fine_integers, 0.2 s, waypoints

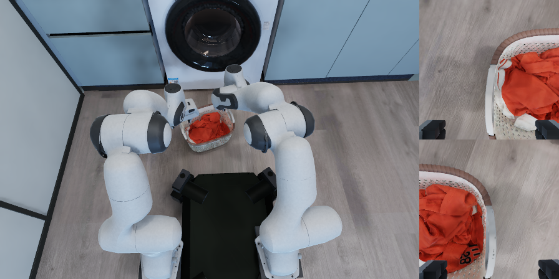R 677 -97 228, -1 -1 -100, 35 -94 1, 76. L 576 173 233, 0 0 -100, 35 -94 0, 78. Camera -114 19 1321, 48 1 -88, -3 -100 -2
67695,-9670,22816,30813,5598,-138,7631,57586,17313,23317,-30876,-5656,46,7800

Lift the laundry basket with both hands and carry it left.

67619,-9653,23398,30943,5517,18,7765,57702,17358,23118,-30985,-5579,121,7767
